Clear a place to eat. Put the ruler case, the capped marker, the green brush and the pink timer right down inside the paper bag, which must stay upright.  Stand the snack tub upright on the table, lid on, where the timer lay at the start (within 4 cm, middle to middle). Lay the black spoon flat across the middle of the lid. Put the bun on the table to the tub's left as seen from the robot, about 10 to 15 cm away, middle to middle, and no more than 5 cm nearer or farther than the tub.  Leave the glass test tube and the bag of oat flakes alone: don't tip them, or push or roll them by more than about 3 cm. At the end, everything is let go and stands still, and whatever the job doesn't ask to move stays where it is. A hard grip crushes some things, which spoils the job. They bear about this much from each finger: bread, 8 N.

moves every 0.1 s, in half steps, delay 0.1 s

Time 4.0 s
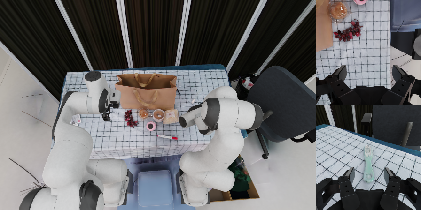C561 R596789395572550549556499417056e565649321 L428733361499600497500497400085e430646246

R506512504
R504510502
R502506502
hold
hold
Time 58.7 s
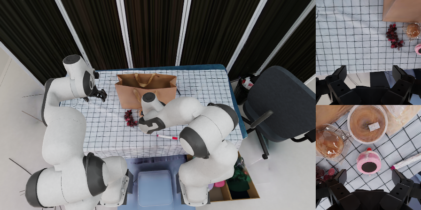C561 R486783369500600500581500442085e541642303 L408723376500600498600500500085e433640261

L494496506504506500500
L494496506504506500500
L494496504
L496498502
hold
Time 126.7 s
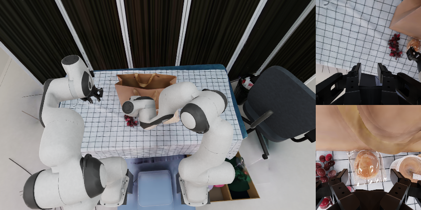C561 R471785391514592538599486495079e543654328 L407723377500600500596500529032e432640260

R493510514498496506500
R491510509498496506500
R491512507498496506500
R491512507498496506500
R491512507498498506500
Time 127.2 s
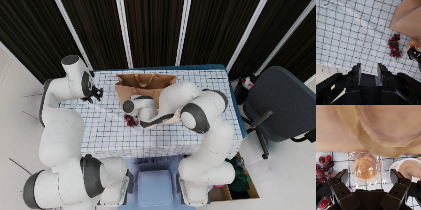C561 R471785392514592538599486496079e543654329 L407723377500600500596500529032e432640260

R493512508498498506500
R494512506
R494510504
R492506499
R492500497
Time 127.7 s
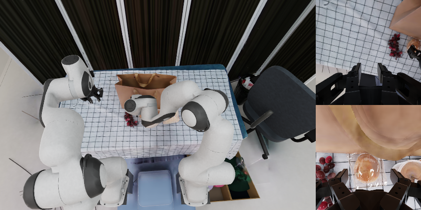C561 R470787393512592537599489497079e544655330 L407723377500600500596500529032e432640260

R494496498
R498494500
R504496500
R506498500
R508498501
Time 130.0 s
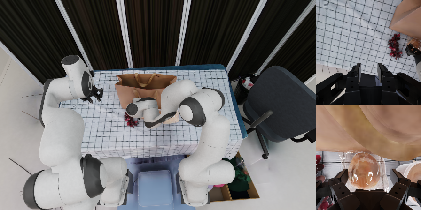C561 R473798395513591538599486498079e543661337 L407723377500600500596500529032e432640260

R483540511498502506500
R483538511498502506500
R483534509498502506500
R483532507498502506500
R485530507498502506500
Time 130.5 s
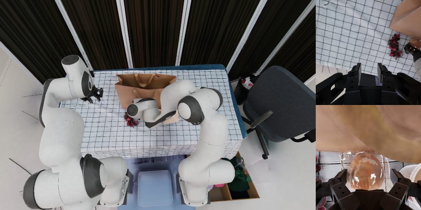C561 R473801395513591538599487498079e542664340 L407723377500600500596500529032e432640260

R485526507498502504500
R485522507498502504500
R485518507498502506500
R485516507498502506500
R487516507498502504500
R488516505498502504500
R488516505498502504481
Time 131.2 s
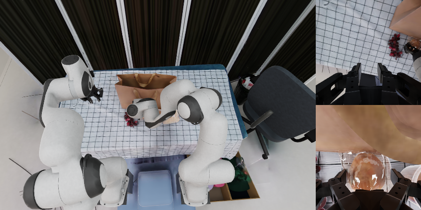C561 R473802396513591539599487498079e542664340 L407723377500600500596500529032e432640260

R488516505498502504481
R488516505498502504482
R488516503498502504500
R490516501496502504500
R492514499
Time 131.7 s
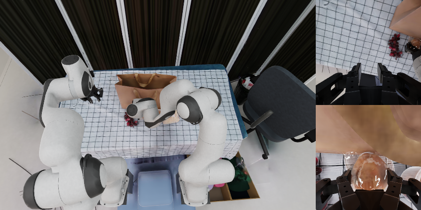C561 R472803396513591539599487498060e541665341 L407723377500600500596500529032e432640260

R494510498
R496508498
R498504496
R498500496
R500498496
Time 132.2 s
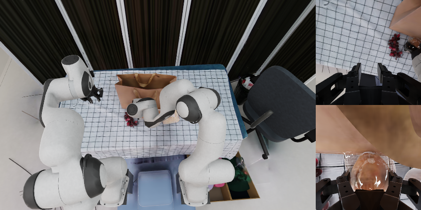C561 R471804397512592537599489497060e541666342 L407723377500600500596500529032e432640260

R500496496
R500496496
R502496496
R502496496
R502496496
R502496498
R502496498
R502496498
R502460496
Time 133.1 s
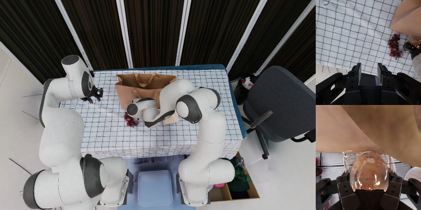C561 R471804396511592537599489497060e541666341 L407723377500600500596500529032e432640260

R500424494
R494392468502506500500
R494368441506510498500
R497388420508514497500
R506418408511518491500
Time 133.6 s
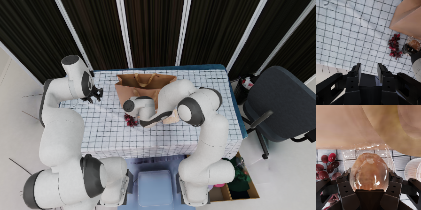C561 R464791389509594533599493493060e541660335 L407723377500600500596500529032e432640260

R510448406511520491500
R517470431509518491500
R508486436507520492500
R500494438506524494500
R494496437506526494500
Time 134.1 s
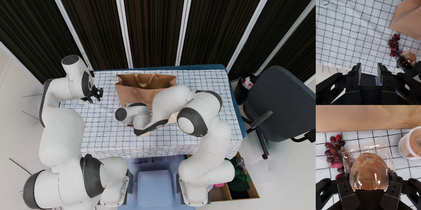C561 R461787373515594532598490483060e537653325 L407723377500600500596500529032e432640260

R492496443508524495500
R493498451508522495500
R496502464508520497500
R498504472506518496500
R501506480504516496500
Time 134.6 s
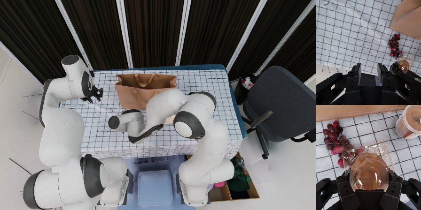C561 R457788363519593532596490472060e533653323 L407723377500600500596500529032e432640260

R501508486504514496500
R501508490504512496500
R499508492504512496500
R497508492504512496500
R496506494504512498500
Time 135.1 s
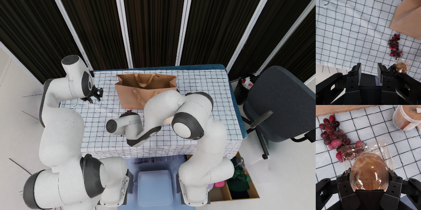C561 R457789359521593531594489468060e531653323 L407723377500600500596500529032e432640260

R496504500502510498500
R500502506502508498500
R501500510504508496500
R503500512504506496500
R503500510504506496500
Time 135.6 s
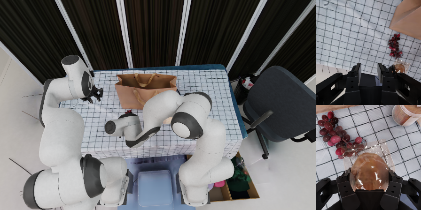C561 R456790357522593530593489466060e531654324 L407723377500600500596500529032e432640260

R503500510504506498500
R501500510504504498500
R501500508
R500500504
hold
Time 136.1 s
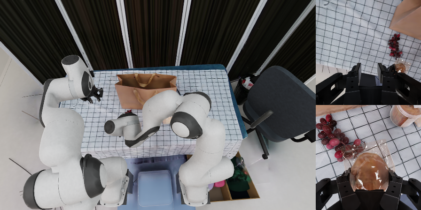C561 R456790358524592530592488463060e530654324 L407723377500600500596500529032e432640260

hold
hold
hold
R502500504
R502524504
R502544502
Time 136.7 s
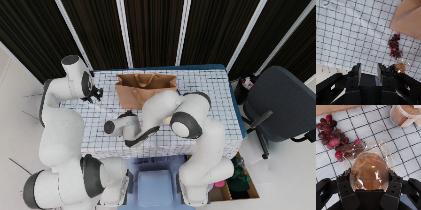C561 R456790359524592531592489463060e529655325 L407723377500600500596500529032e432640260

R500546498
R496552496
R492546497
R490542499
R490536499
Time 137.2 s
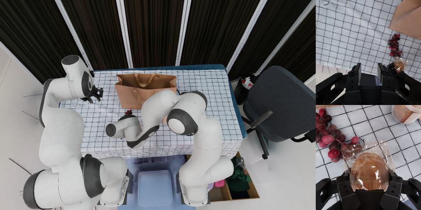C561 R457798358525591532592487463060e527659329 L407723377500600500596500529032e432640260

R490524499
R490520499
R490516501
R490514501
R490514499
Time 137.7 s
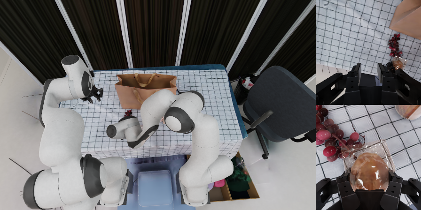C561 R457802359526591532592487463060e525662331 L407723377500600500596500529032e432640260

R490514499
R490510497
R490506499
R490500499
R490496499
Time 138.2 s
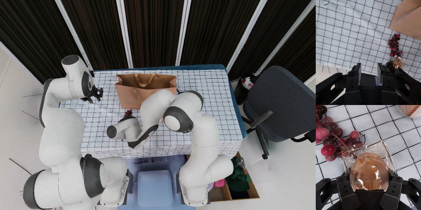C561 R457804359526591532592487463060e525663332 L407723377500600500596500529032e432640260

R490498497498500506525
R492498497498500504525
R492498497498500504524
R492498497498500504511
R492498495
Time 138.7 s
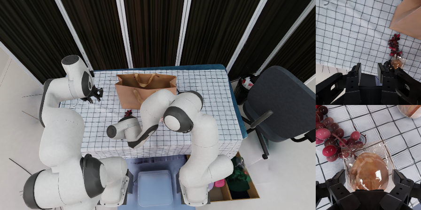C561 R457804359525591532592487463085e525663332 L407723377500600500596500529032e432640260

R494498496
R498498498
hold
hold
hold
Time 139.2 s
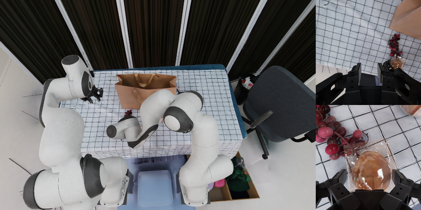C561 R456804359524592531592489463085e525663332 L407723377500600500596500529032e432640260

hold
hold
hold
hold
hold
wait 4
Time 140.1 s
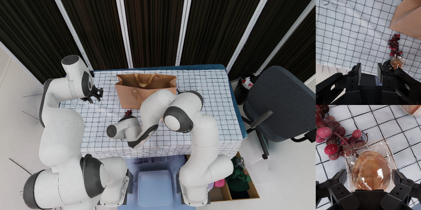C561 R456804359524592531592489463085e525662331 L407723377500600500596500529032e432640260

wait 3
R498470496
R495444490
R497416490504502500500
R503396492510504499500
R526410506522512493500
R547432519533522488500
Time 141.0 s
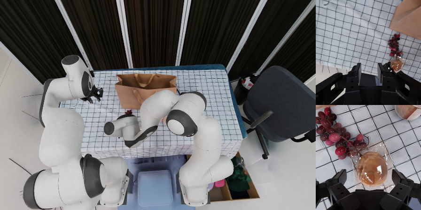C561 R454791358524592532591490460085e527657326 L407723377500600500596500529032e432640260

R560462528537528486500
R562486530539532485500
R560500536539532483500
R555506544541530483500
R549508549543530481500
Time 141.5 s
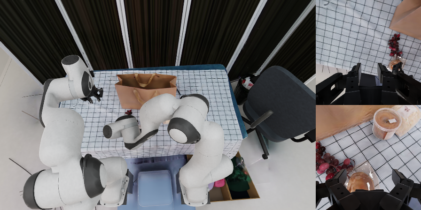C561 R467786364540581543580492441085e526653319 L407723377500600500596500529032e432640260

R543512551541530481500
R539516553540530479500
R536524557538528476500
R538530559536526476500
R536536557532524476500
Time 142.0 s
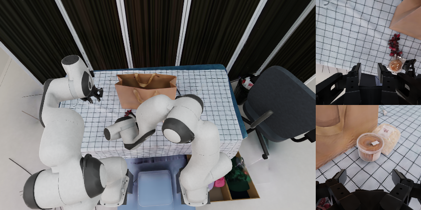C561 R479785372560563549566495425085e521657322 L407723377500600500596500529032e432640260

R529536552527520480500
R521534546523514484500
R511532539519508489500
R506528534517502491500
R504522530515500493500
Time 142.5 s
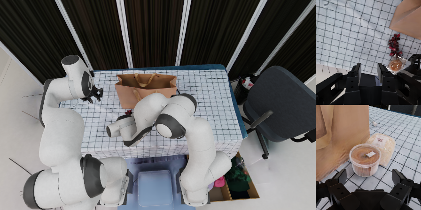C561 R487789378571554546557496418085e517663327 L407723377500600500596500529032e432640260

R500518526515500493500
R498518524515500493500
R498518524515498493500
R498520524515498493500
R497520522515498493500
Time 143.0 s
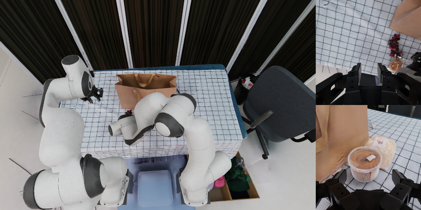C561 R490790380573551546555496417085e516665329 L407723377500600500596500529032e432640260

R493518520512498495500
R487516517512498495500
R485514517512496497500
R485512515512496497500
R485512515512496497500
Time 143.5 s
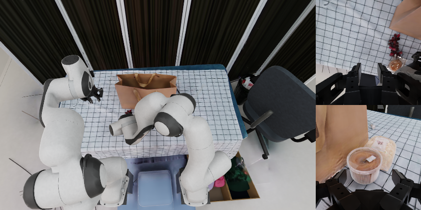C561 R491791381573550547555498417085e515666330 L407723377500600500596500529032e432640260

R487514511508498497500
R491512507
R496508506
R500502504
R502496502
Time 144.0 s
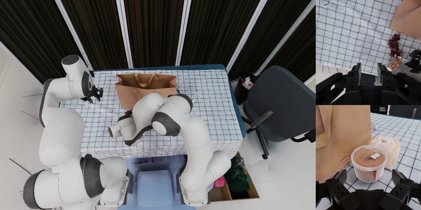C561 R489794382574547549556500417085e513669331 L407723377500600500596500529032e432640260

R502492500
R502492498
R502492498
R502494498
R515510509
R529526518
R542536527
R546546527
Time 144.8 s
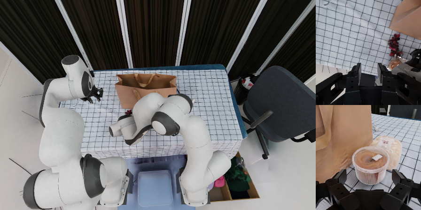C561 R491794385574545550556500417085e514670332 L407723377500600500596500529032e432640260

R537544517
R531542512
R525536510
R521534509
R520530507
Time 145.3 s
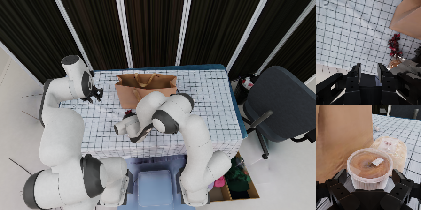C561 R497798389574545549556500417085e515671334 L407723377500600500596500529032e432640260

R518530507
R518530505
R516530503
R514530501
R512530501
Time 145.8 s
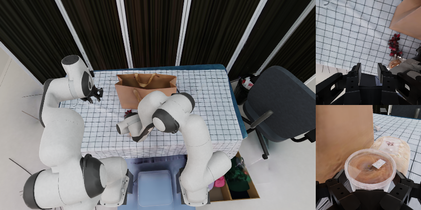C561 R500800390574545550556500417085e515672335 L407723377500600500596500529032e432640260

R508528499
R506524498
R504520496
R504518496
R504518498
R504518498
R504518498498500504460
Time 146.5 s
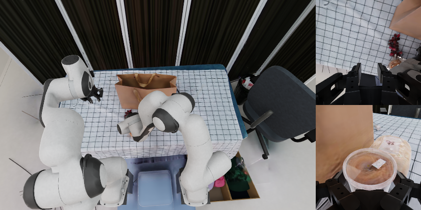C561 R500801391574545550556500417085e515672335 L407723377500600500596500529032e432640260

R504518496498500504460
R504516496498500504460
R504516496498500504460
R504516496498500504460
R504516496498500504460
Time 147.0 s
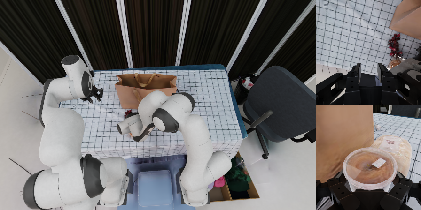C561 R500801391574545550556500417081e516671335 L407723377500600500596500529032e432640260

R504516496
R504516496
R504516496
R504516496
R504516496
R504516496
R504516496
R504516496
R504516496
R504516496
R504516496
R504516496
R500472496498498502490
R498428496500498500490
R481402461500488500490
R467382426500478498490
R459400401498472498490
R463424387498470496490
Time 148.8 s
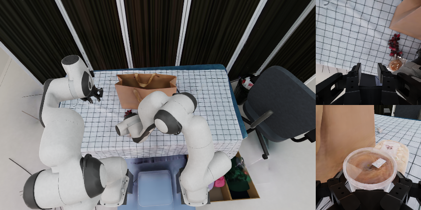C561 R495792386569546556563501422081e517666330 L407723377500600500596500529032e432640260

R469450388498472496490
R484468415498482496490
R487498431500486496490
R490516445500490498490
R489524455502492498490
